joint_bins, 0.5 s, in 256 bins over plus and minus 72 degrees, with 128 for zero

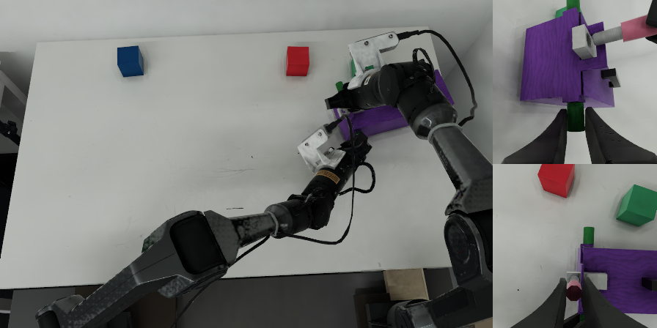R joints 9 99 -74 5 43 -10, 417 -217 142, 42 9 -90, 26 -97 2, 13. L joints -66 142 -98 -52 -33 -35, 356 -244 65, 76 -58 -29, 2 -43 90, 15. Camera 0 -1 853, 37 -1 -93, -3 -100 0

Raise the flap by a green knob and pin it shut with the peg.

128 128 129 128 126 128 0 128 128 128 128 128 128 0
